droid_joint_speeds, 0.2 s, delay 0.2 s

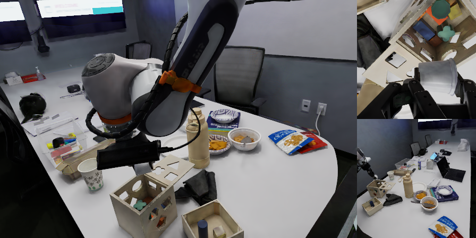R joints 28 22 6 -118 -34 138 97, 522 292 220, 21 -24 -95, 62 78 -6, 44. Camera 37 523 613, 71 -56 -43, -65 -75 -10

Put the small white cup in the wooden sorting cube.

[0.02, 0.01, -0.01, 0.03, -0.01, -0.03, 0.03, 0.95]
